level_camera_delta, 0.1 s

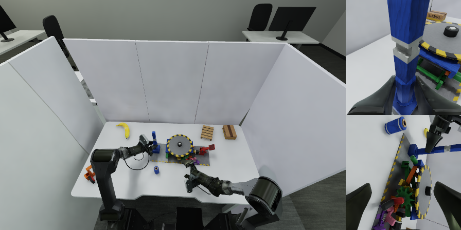R 69 831 335, -61 50 61, -22 -85 48, 98. L -128 852 516, 71 44 55, 61 1 -79, 28. Camera 944, 0 73 68, 100 0 0

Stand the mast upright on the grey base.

R500500500500500500501 L500500500500499500510
